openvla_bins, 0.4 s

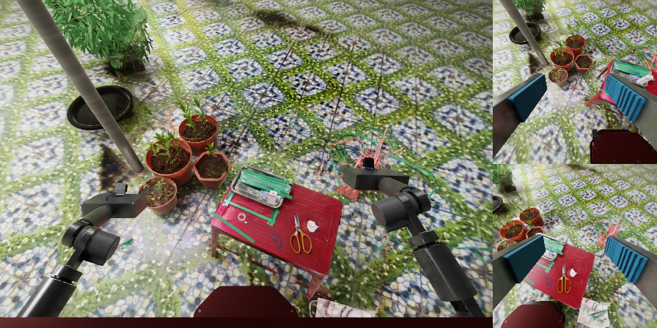R 366 18 794, 0 -20 98, 100 3 1, 74. L -384 98 805, -2 -19 98, 100 0 3, 74. Base. Camera 1187, 0 -59 -81

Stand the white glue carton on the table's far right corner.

128 128 128 128 128 128 255 128 128 128 128 128 128 255 143 123 132
